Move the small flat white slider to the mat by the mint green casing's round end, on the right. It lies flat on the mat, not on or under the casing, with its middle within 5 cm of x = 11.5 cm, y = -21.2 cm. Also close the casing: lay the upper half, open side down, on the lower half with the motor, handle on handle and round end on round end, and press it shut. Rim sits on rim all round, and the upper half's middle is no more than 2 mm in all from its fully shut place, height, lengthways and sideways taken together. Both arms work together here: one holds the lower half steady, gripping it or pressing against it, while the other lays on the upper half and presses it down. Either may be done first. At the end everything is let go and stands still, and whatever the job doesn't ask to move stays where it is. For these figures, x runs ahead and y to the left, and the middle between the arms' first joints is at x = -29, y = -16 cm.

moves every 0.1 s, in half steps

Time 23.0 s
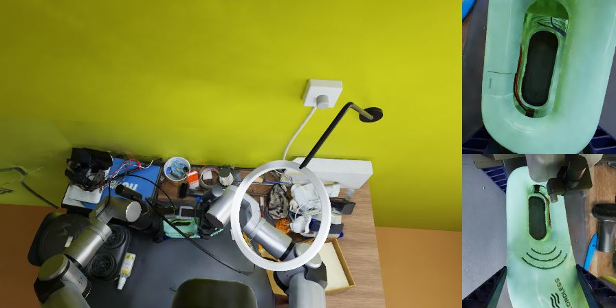C563 R479812340460591509504492600082e552746289 L451834338547588502515494401075e397748281

R498516500
R500516500
R500514498e502494504
R500514498e504492504
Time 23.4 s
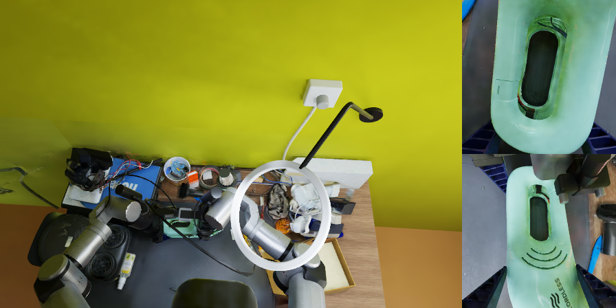C563 R478815339460591509504492600082e552746289 L451834338547588502515494401075e397748281

R502512502
R500508502
hold
hold
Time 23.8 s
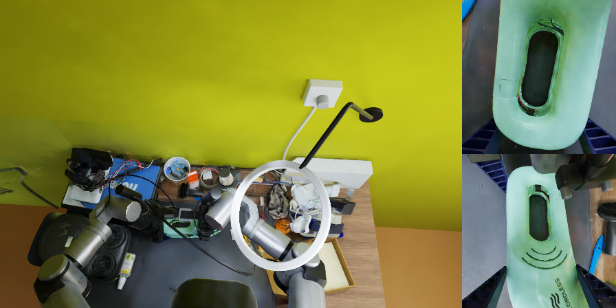C563 R478816340460591509504492600082e552746289 L451834338547588502515494401075e397748281

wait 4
R504506502500502500490
R506514504500502498490
R506518502
R502516500
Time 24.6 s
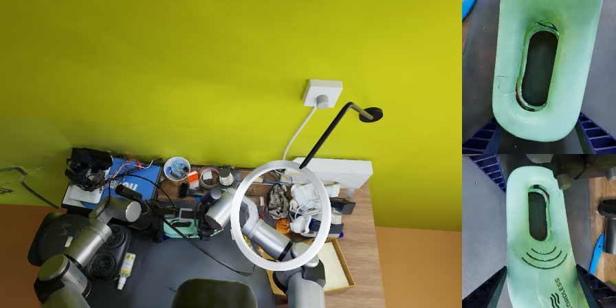C563 R479818340461592509505492600082e551746289 L451834338547588502515494401075e397748281

R500512498
R504512500
R504514500
R500500500
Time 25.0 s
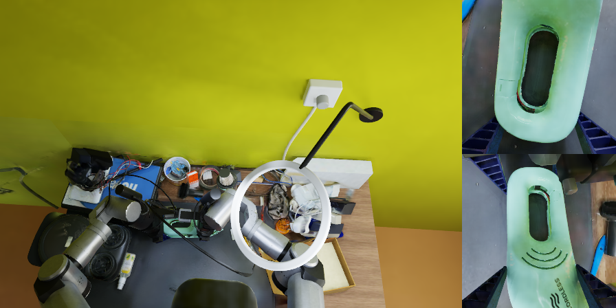C563 R478819340460591509505492600081e551747289 L451834338547588502515494401075e397748281

hold
hold
hold
hold
R504504500502498502490
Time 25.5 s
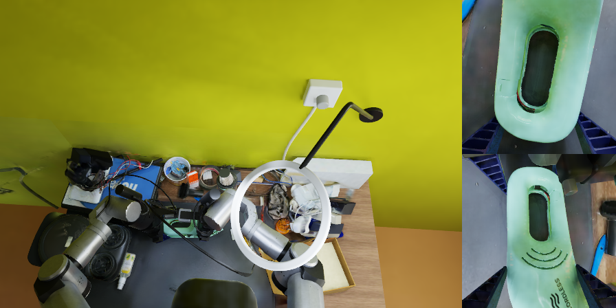C563 R478819340461591509505492600081e551747289 L451834338547588502515494401075e397748281

R508506502504498502490
R508508500
R508512500
R506516500
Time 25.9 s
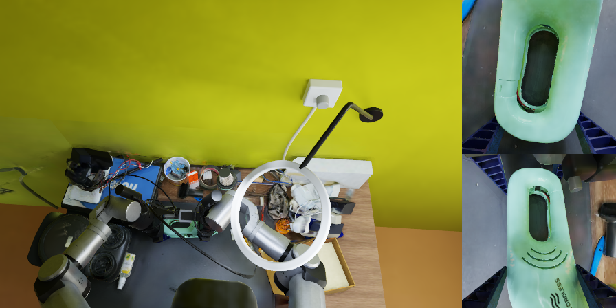C563 R478819340459591510504491599081e552747289 L451834338547588502515494401075e397748281

R506518498
R500500500
R500500500500500500490
hold
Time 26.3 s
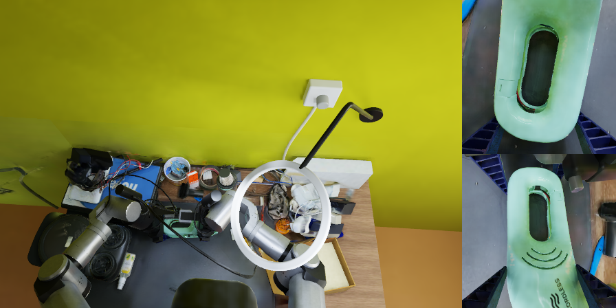C563 R478819340460591510504490599081e552747289 L451834339547588502515494401075e397748281

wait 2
R504504500
R508506500500502502490
R508510500
R506514500
R504512500
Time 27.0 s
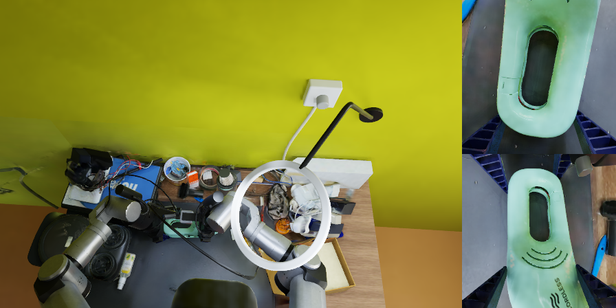C563 R478820340459590510504490599081e553748288 L451834339547588502515494401075e397748281

R502510500
R502510500
R504510500
R504510500
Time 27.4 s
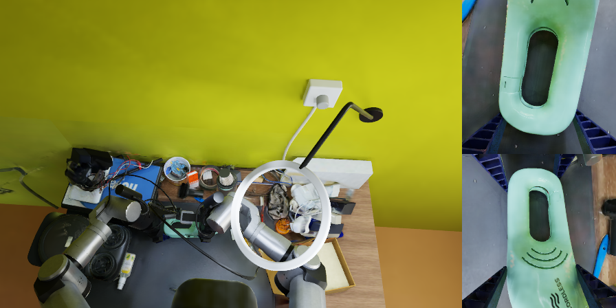C563 R479822339459590510505491599081e553748288 L451834339547588502515494401075e397748281

R504512500e504494504
R504514500e504494504
R504514500
R504514500
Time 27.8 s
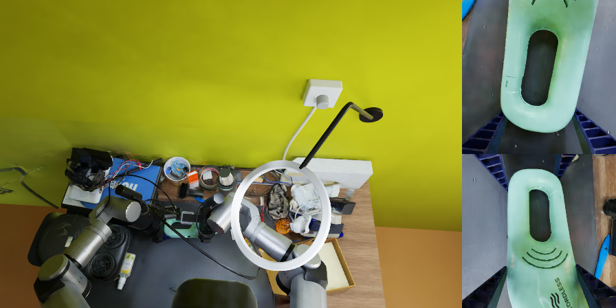C563 R479822339459590510504490599081e553748288 L451834339547588502515494401075e397748281

R500500500
hold
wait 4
R502504500500500502490
R502504500
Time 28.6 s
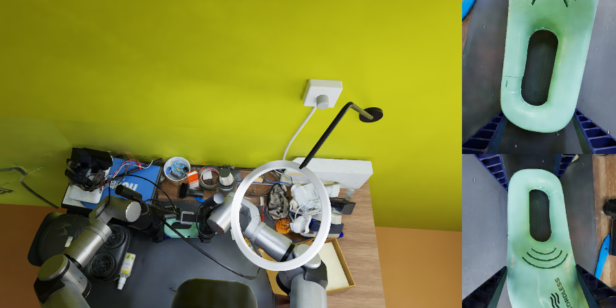C563 R479822339458590510504490599081e553748288 L450834339547588502515494401075e397748281

R502506500
R502506500
R502506500
R504508500
R504508500
R504508500
R504508500
R502508500
R502508500
R504508500
R504508500
R504508500
R502508500
R502506500500500502520 L502500502500500500520
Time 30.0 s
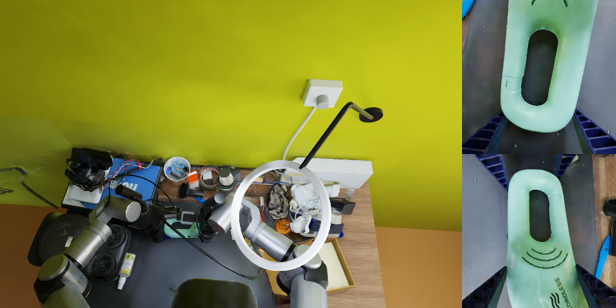C563 R478822339457590511504490599084e553748288 L451834338547588502515494401078e397748281

R502504500500500502520 L502500500500500500520
R504502500498502500514 L498502500500500502512
R502498500 L496504500
R496470504 L484486499
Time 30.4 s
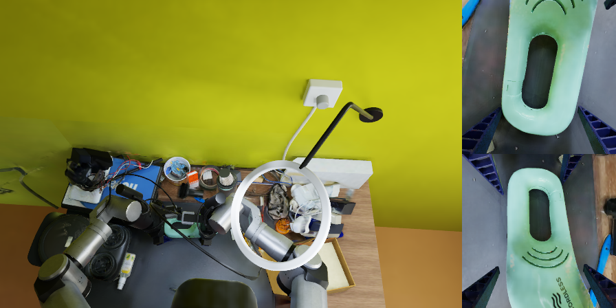C563 R479822339457590510505491599100e555748288 L451833338548588501514494401094e396747281

R490444507 L474468499
R510424501502500508500 L464452502
R538422490501500514500 L464446500
R545450486501500514500 L466450500
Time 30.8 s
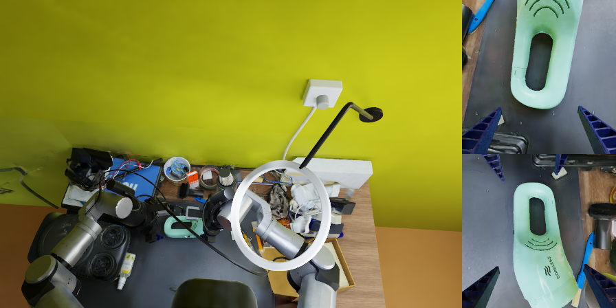C563 R483808339452587511506491599100e562745288 L446822338548588501514494401094e391742279

R531476486501498512500 L470462500
R525492485500498508500 L476472499
R522492491500500506500 L478478499
R512496493 L484486501
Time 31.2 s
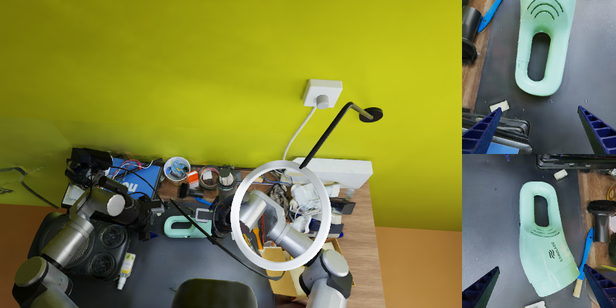C563 R487806337448585510505491599100e570745285 L442816338548588501514494401094e388738278

R506498498 L486490501
L488490499
L486490501
L486492501
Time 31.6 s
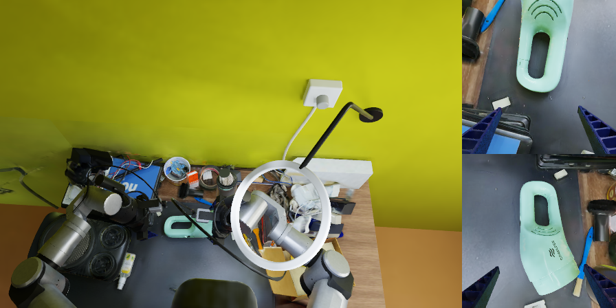C563 R488806336447584510505491599100e570745285 L441814338548588501514494401094e386737278

L486494501
L488492501
L488492501
L490496501
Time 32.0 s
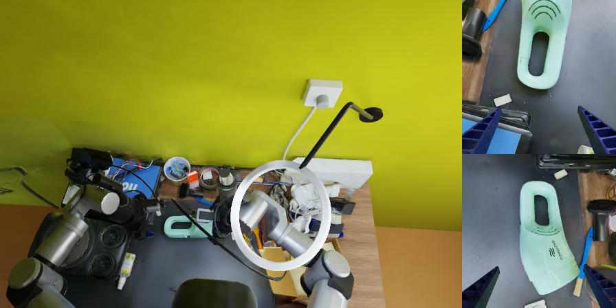C563 R488806336447584510505491599100e571745285 L440812338548588501514494401094e386736278

L492502502
L494504502
L494504500
L494504500
L494504500
L494504500
L494504500
L494504500
L494502502
L496502502
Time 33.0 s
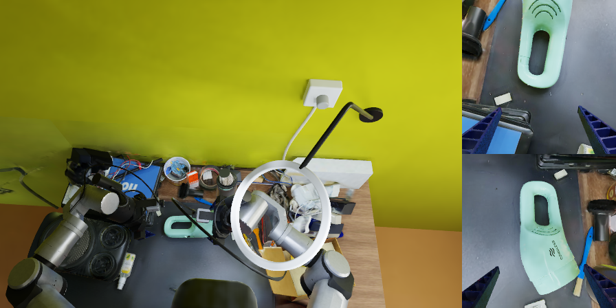C563 R488806336447584510505491599100e571745285 L439812338547588501514494401094e385735278

hold
hold
hold
hold
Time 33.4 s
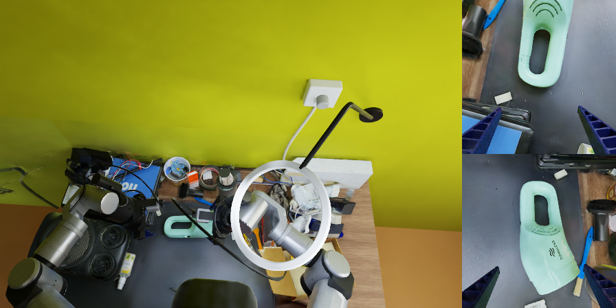C563 R488806336447584510505491599100e571745285 L439812338547588502515494401094e385735278

hold
hold
hold
hold
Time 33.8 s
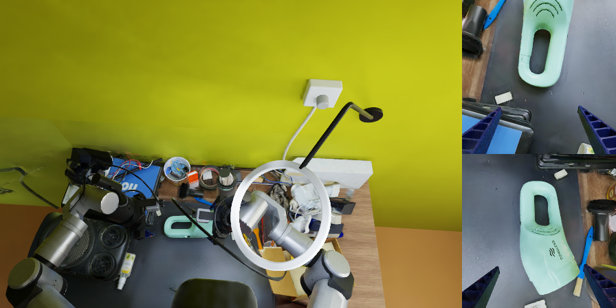C563 R488806336447584510505491599100e571745285 L439812338547588502515494401094e385735278

hold
hold
hold
hold
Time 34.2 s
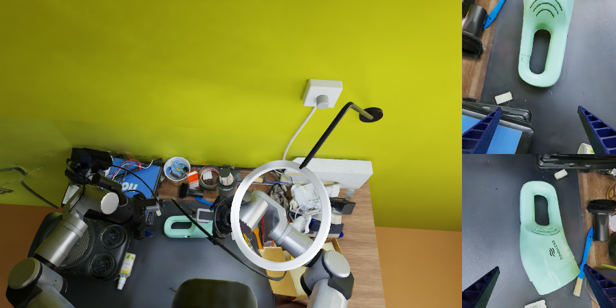C563 R488806336447584510505491599100e571745285 L439812338547588502515494401094e385735278

done
